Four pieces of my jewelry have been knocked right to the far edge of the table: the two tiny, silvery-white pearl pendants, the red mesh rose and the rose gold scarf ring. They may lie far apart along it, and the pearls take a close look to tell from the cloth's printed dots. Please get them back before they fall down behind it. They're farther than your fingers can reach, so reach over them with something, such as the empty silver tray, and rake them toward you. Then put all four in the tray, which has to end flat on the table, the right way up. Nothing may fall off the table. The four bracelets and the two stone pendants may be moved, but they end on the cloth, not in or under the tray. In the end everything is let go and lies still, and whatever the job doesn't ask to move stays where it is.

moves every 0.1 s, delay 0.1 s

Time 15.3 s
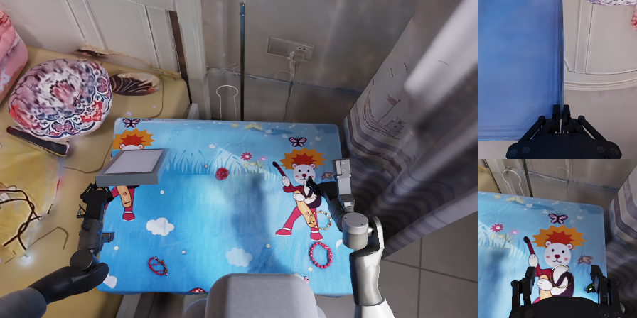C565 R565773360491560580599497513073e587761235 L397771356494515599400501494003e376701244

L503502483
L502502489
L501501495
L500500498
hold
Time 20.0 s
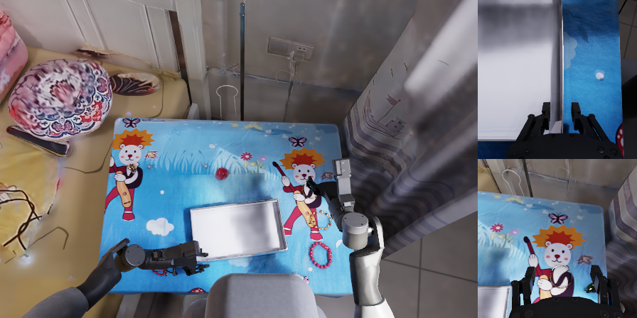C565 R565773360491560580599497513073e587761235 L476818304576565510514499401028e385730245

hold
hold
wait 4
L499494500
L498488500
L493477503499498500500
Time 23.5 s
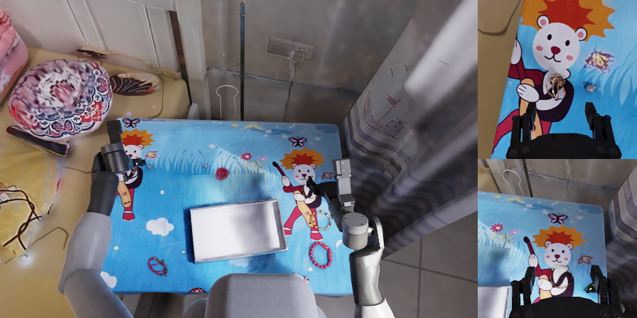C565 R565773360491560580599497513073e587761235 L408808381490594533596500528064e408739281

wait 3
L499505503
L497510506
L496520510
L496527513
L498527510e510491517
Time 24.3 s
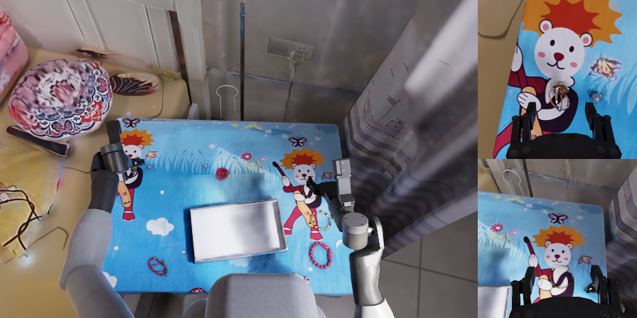C565 R565773360491560580599497513073e587761235 L406813384490594533596500528064e409738284

L499522508e510491516
L498513505
L500507503
L501503502500500500460
L502501501500500500460
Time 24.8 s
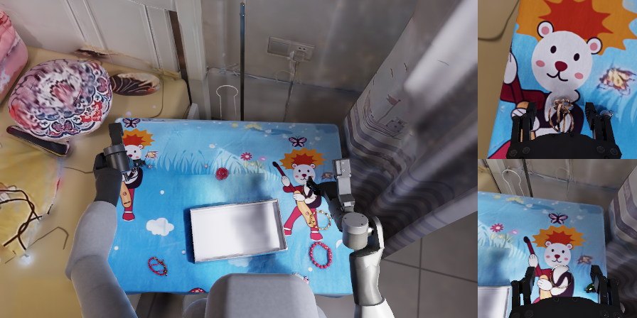C565 R565773360491560580599497513073e587761235 L405822387490594533596501528059e412735289

L501500501500500500460
L501500501500501500465
L501500501500501500469
L501500500500500500469
L501500500500500500469
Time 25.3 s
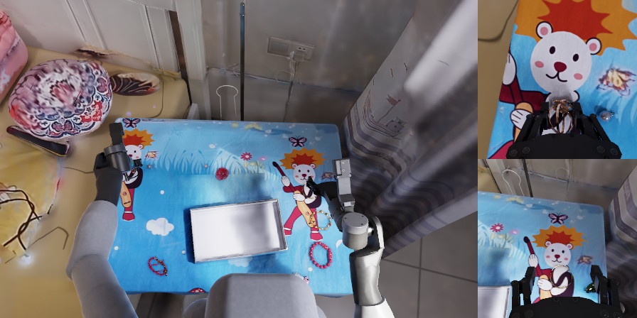C565 R565773360491560580599497513073e587761235 L405822387490594533596501528031e413735289

hold
hold
hold
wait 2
L501494499
L501488497
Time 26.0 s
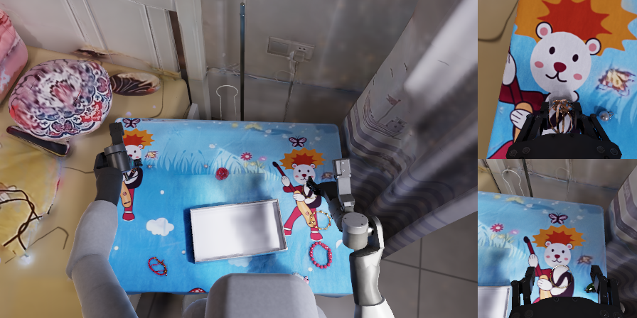C565 R565773360491560580599497513073e587761235 L406821387490594533596501528031e412735289

L505477492500501500490
L510470486501502500490
L528469476502506499490
L541473466502509500490
L552482460502512500490e480506469
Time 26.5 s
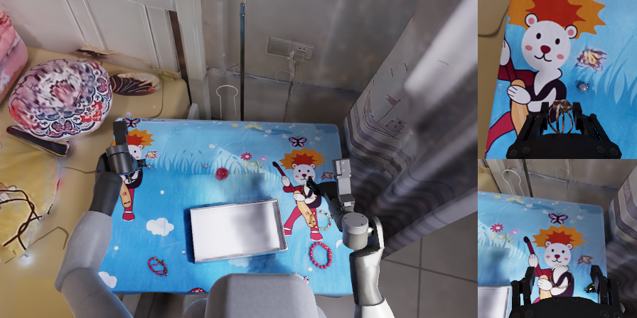C565 R565773360491560580599497513073e587761235 L415808380492594534597500522031e406738280

L556489458503513500490e481502473
L555496455503514501490
L558501453502515500490
L558503452502514500490
L558503454502513500490
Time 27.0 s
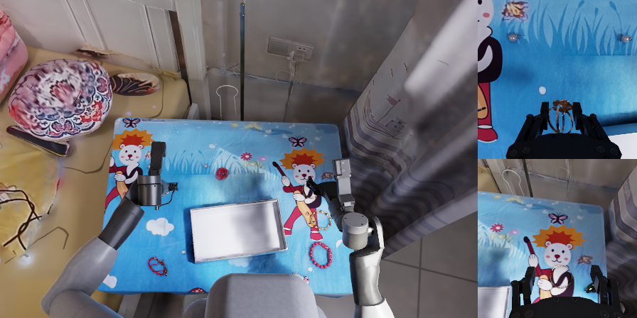C565 R565773360491560580599497513073e587761235 L444804360501592540600499499031e401742267

L559507454502512500490
L559510454502512500490
L551519459501509500490
L542526466500507499490
L525531478499504500490
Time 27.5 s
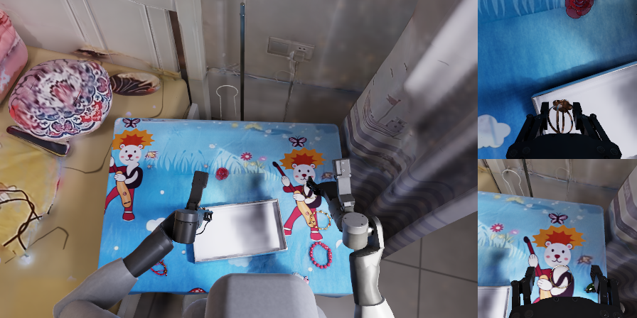C565 R565773360491560580599497513073e587761235 L472809341508590543598501480031e405749262

L512532488
L502523495
L500514497
L499506499500499500518
L498503499500500500518
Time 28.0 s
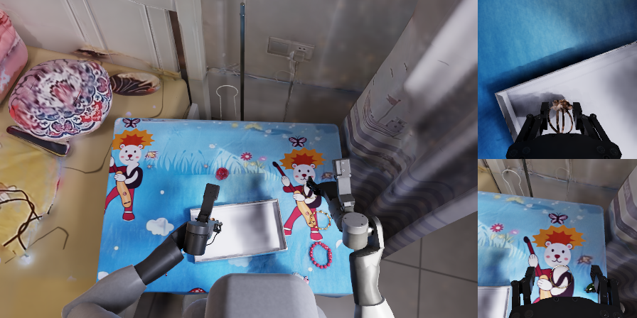C565 R565773360491560580599497513073e587761235 L478819337509590543597500478031e409752260

L499502499500500500516
L498501500500500500505
hold
L498501500
hold
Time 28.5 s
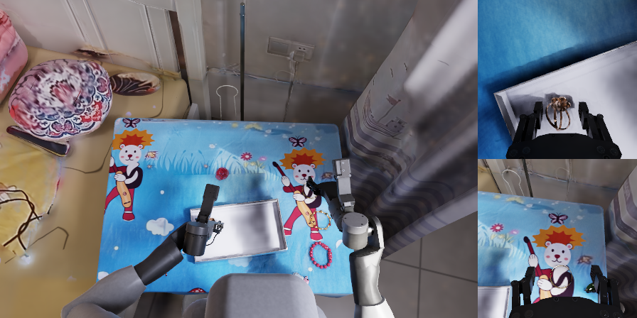C565 R565773360491560580599497513073e587761235 L478820337510590543597500477047e408751260

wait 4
L499494498
L499487497
L495475499500499500500
L491466502
L477468519499495500492
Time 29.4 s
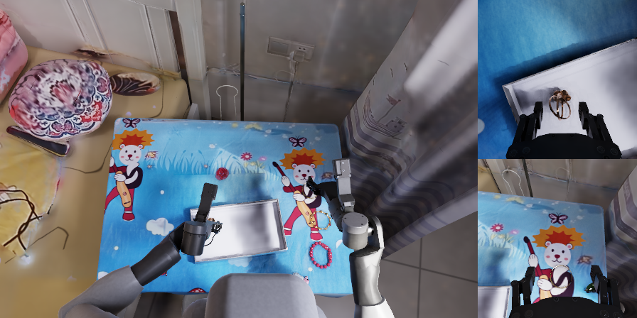C565 R565773360491560580599497513073e587761235 L476813335509590541598500479047e407750260

L465475534498492501492e494491511
L452483549499490502494
L449489553498489501500
L446494555497487501500
L446495555496487501500
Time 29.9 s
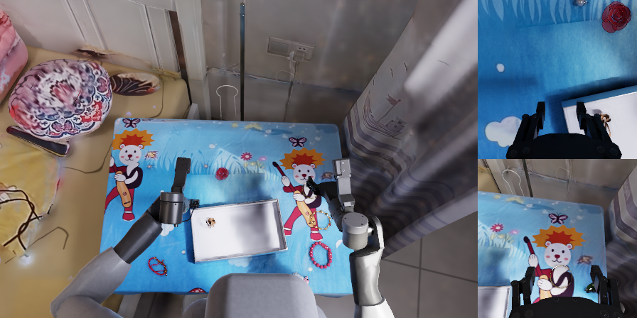C565 R565773360491560580599497513073e587761235 L456806352503593537600500493041e404745266

L448498554496488500500e501480532
L449499555497488500500e503477535
L447504552497490501500
L452507548497491501500
L467507534498493500500
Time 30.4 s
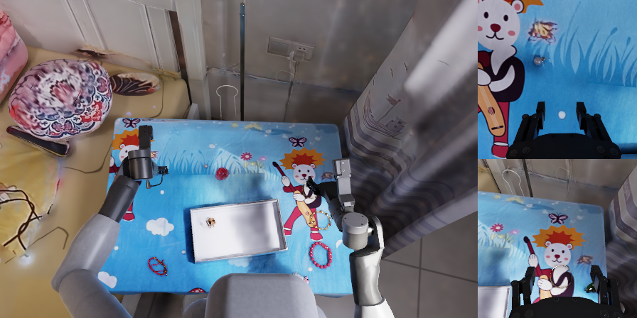C565 R565773360491560580599497513073e587761235 L429807377496595530599500513041e406737281

L479504523499496500500
L491501511
L498498504e500493506
L502498501e498495503
L499498502
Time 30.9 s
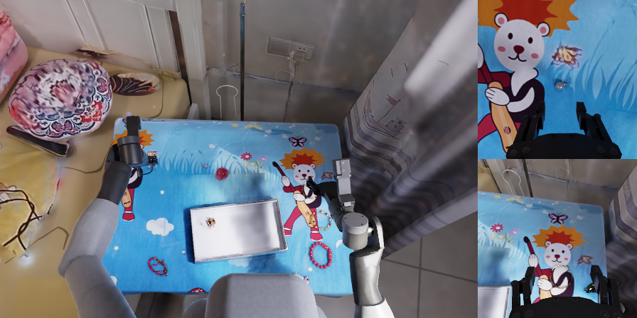C565 R565773360491560580599497513073e587761235 L421810384495596528598500518041e409733288

L500498502
L501498502
L501499501
hold
hold
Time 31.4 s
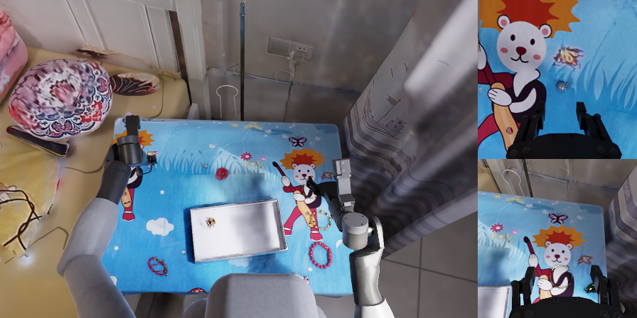C565 R565773360491560580599497513073e587761235 L420809385494596529598500518041e409733289

hold
R491505503499498500500 L500505502
R482509505497495499500 L500511504
R462518511495490498500 L500521506
R447525516493486497500 L500528507
R437530518491483497500 L499527506
R435530519491483497500e502493551 L498522505
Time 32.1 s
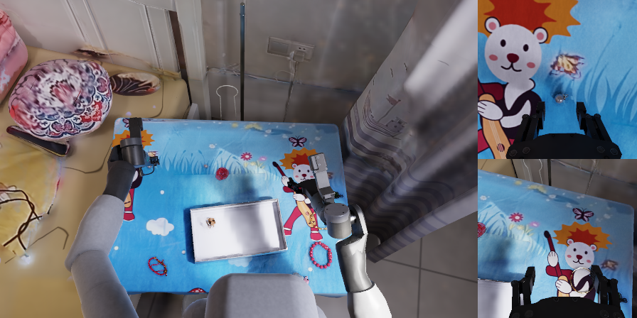C565 R548782364482567572596496528073e586761246 L421818388495596529598500518041e413733292

R435531519491482496500e500489556 L498513503
R436532519491482495500 L498507501
R436531520491483496500 L499503501500500500460
R436531520491483496500 L500502500500500500460
R440530520492485496500 L499502500500500501472
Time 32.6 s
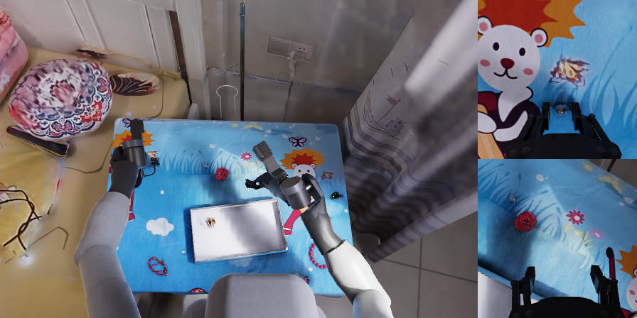C565 R514799371466579551582498557073e581755272 L420823389495596529598500518023e418732295

R443529519493487496500 L499502499500500501483e499496502
R459521513495491497500e473476538 L499502498499500500484e498495502
R475514509497494498500e482480526 L498503497499500501485
R492508507499497498500 L498503497499500501485
R497503502 L499503497499500500486
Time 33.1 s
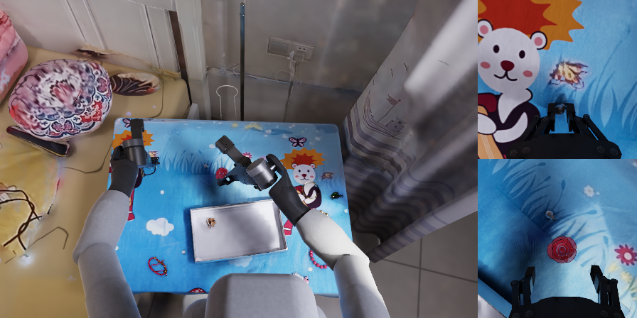C565 R491809377462585537570500571073e567746291 L421822390495596529598500518015e417731296

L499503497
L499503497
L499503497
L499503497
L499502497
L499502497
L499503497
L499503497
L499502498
